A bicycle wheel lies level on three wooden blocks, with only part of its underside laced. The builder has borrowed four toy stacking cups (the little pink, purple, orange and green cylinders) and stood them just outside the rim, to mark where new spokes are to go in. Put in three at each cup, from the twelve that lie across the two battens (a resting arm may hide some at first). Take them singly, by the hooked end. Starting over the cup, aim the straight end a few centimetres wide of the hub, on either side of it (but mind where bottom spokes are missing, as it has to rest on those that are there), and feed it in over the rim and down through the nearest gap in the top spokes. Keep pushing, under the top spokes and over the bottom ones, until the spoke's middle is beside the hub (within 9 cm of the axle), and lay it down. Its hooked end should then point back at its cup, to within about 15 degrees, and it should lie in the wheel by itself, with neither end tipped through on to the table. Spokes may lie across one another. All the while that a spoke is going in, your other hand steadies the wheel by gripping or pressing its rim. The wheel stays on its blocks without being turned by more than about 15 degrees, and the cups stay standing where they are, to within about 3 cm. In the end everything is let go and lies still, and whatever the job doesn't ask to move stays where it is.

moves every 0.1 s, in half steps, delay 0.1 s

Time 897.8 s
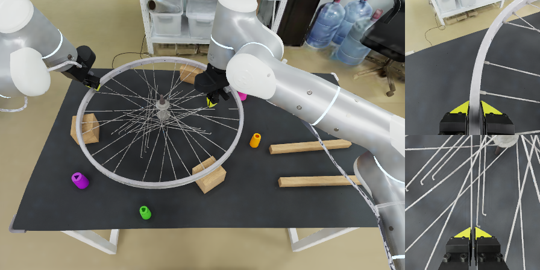C555 R514663397489599493447500585004e612608313 L405660412512594532593500464014e372556281

R496504496
R498502496
hold
hold
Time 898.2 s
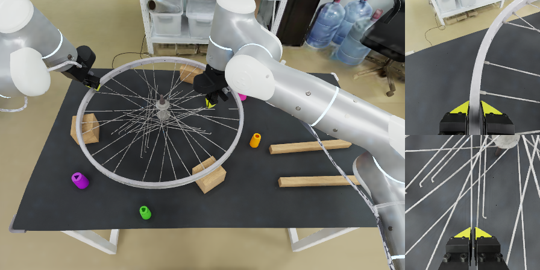C555 R513663397489599493447500585004e612608314 L405660412512594532593500464014e372556281

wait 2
R502502499498500501514
R502500499498500501508
R503500501
hold
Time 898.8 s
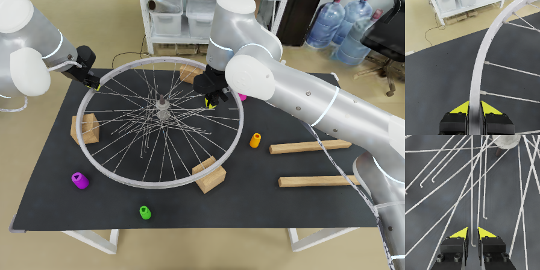C555 R513663397488599493447500585012e612608313 L405660412512594532593500464014e372556281

hold
hold
hold
R500486500
R500472500
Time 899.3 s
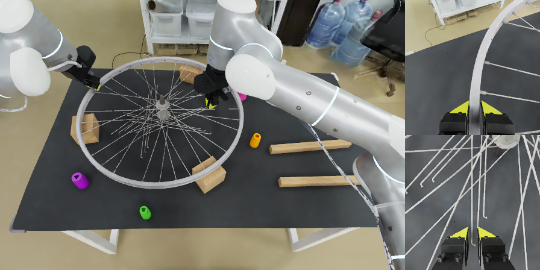C555 R514663396489599492447501585012e612607314 L405660412512594532593500464014e372556281

R497444504
R498420505
R499438507
R506444513 L500500500500500500520
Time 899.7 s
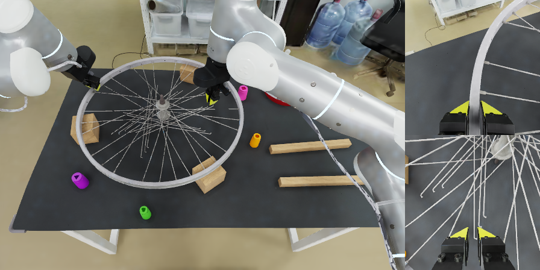C555 R513653396488599492447501585012e611603314 L405660412512594532593500464014e372556281

R515446513 L500500500500500500520
R527432522496502511517 L500498500500500500516
R535426530492502520517 L499496498
R547428537490504521509 L499494498
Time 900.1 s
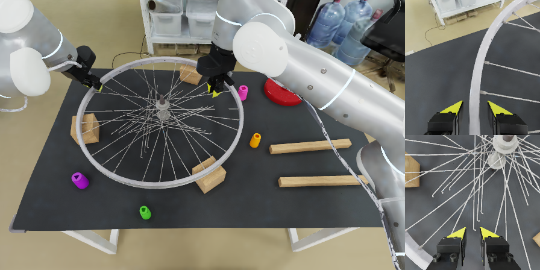C555 R517644398483598487445501584027e611599313 L405660412512594532593500464033e372556281

R537446529494504514500 L499494498
R534442528491504518514 L498466487
R538434528487502524514 L496438479
R536444531493506517510 L495432485
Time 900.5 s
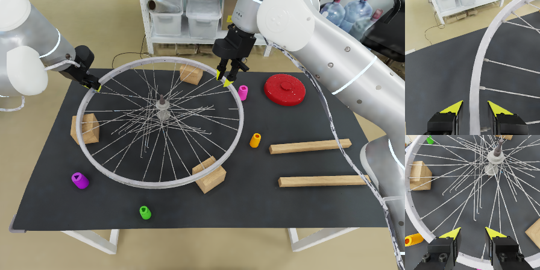C555 R524634402470593479445501583040e611596313 L404655410513594531593500464033e372554279

R525464523497506508500 L496448491
R505478506 L497470490
R500484504 L498478492
R502486504 L499480494
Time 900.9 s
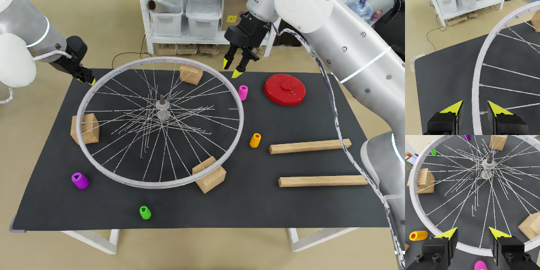C555 R528629405466592479447500585043e610594313 L403648408513594532593500464033e371549274

R502488504 L502484495
R502490504 L502486495
R504490503 L502486495
R504490503501500502500 L500486496
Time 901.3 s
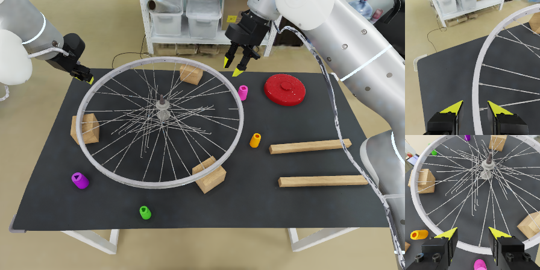C555 R528629406466592479447500585043e610593313 L402645407513594532593500464033e371548273

R504488503 L501488497
R504488503 L501490497
R504490503 L501494497
R501492502 L502496499
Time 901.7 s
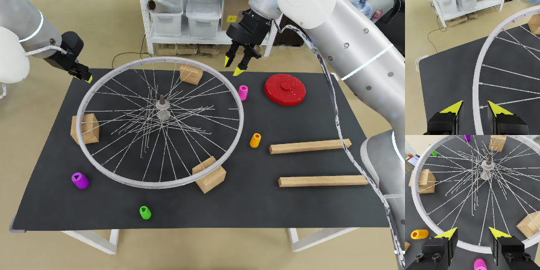C555 R529628406466591478447500585043e610593313 L402644407513594532593500464033e371547272

R500492500
R500494500
R500494500
R498494501
R498496501
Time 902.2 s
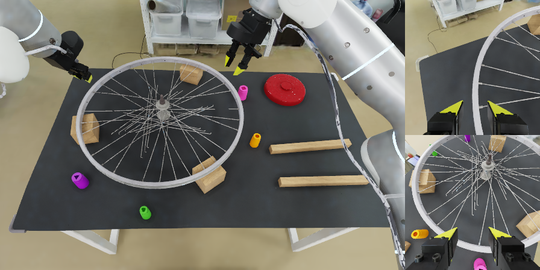C555 R529627406466592479447500585043e610593313 L402643407512594532593500464033e371547272

hold
hold
hold
hold
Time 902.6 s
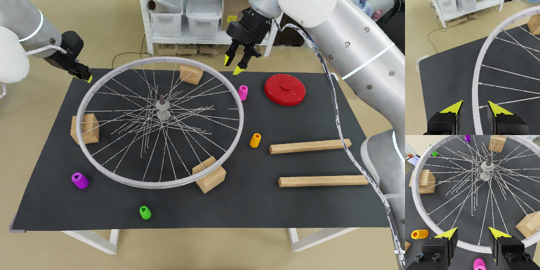C555 R529627406466592479447500585043e610593313 L402643407512594532593500464033e371547272

hold
hold
hold
hold
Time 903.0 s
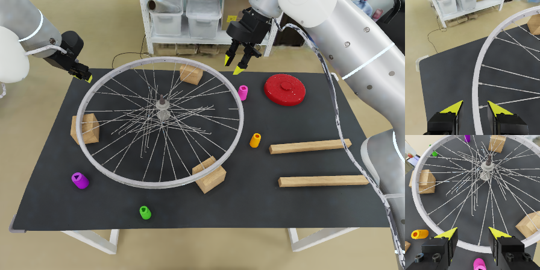C555 R529627406466592479447500585043e610593313 L402643407512594532593500464033e371547272

hold
hold
hold
hold
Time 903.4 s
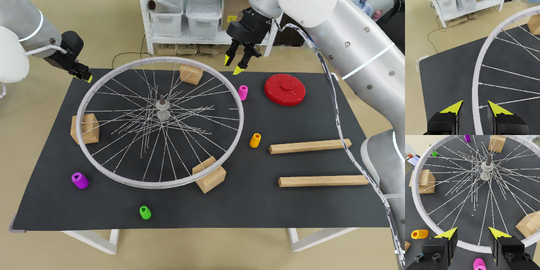C555 R529627406466592479447500585043e610593313 L402643407512594532593500464033e371547272

hold
hold
hold
hold
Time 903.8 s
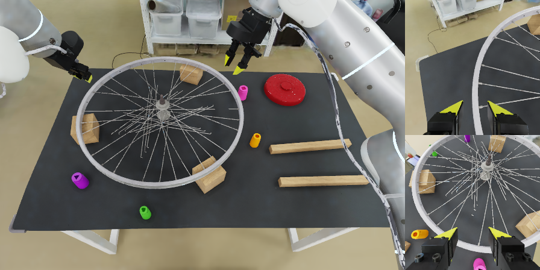C555 R529627406466592479447500585043e610593313 L402643407512594532593500464033e371547272

done
